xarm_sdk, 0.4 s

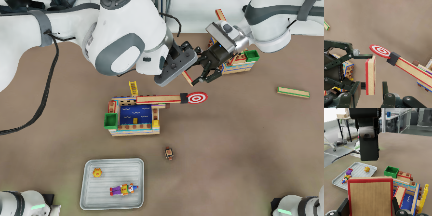R 448 -95 304, -45 78 -44, 87 50 -1, 63. L 428 -56 369, 22 -39 -89, -45 78 -45, 36. Camera 11 -1 904, 45 0 -89, 2 -100 1
right.set_servo_cartesian([448.1, -95.1, 304.4, -179.0, -63.9, 118.8])
right.set_gripper_position(612)
left.set_servo_cartesian([428.3, -56.0, 369.2, -153.4, 0.1, -150.1])
left.set_gripper_position(348)

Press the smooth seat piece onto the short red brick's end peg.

right.set_servo_cartesian([448.1, -95.0, 304.4, -179.0, -63.9, 118.8])
right.set_gripper_position(229)
left.set_servo_cartesian([445.0, -72.6, 337.4, -152.8, 0.6, -149.8])
left.set_gripper_position(346)
